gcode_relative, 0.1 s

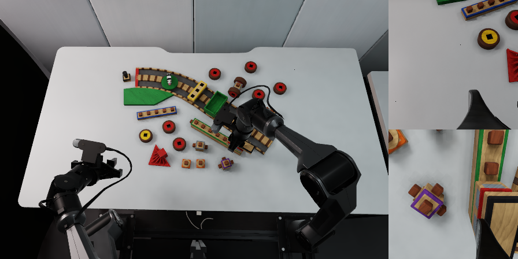R 299 -105 98, -1 2 -100, 85 -52 -1, 31. L 197 314 172, 56 -10 -82, -17 -99 0, 37. Camera -5 37 954, 37 1 -93, 2 -100 0

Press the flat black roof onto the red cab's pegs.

T1 G91 G1 X-0.9 Y-0.5 Z-1.7 A0.0 B0.0 C0.0 S15.7
T2 G91 G1 X0.0 Y0.0 Z0.0 A0.0 B0.0 C0.0 S38.1
